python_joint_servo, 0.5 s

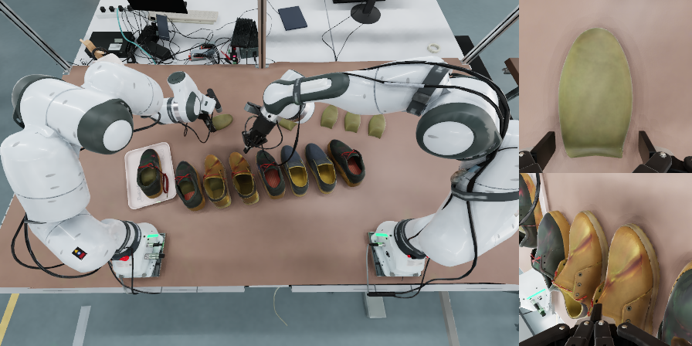R joints 25 36 27 -100 41 133 -3, 349 81 153, -44 55 -71, 18 -72 -67, 0. L joints -35 35 11 -116 -27 157 62, 569 277 17, 8 -14 -99, -89 -45 0, 88. Camera -48 16 931, 35 1 -94, 0 -100 -1
right.servo_j([0.431, 0.630, 0.466, -1.752, 0.721, 2.314, -0.057])
right.gripper.move(0.000)
left.servo_j([-0.618, 0.603, 0.187, -2.031, -0.471, 2.738, 1.075])
left.gripper.move(0.088)

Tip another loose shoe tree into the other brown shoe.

left.servo_j([-0.595, 0.611, 0.166, -2.020, -0.470, 2.741, 1.079])
left.gripper.move(0.047)
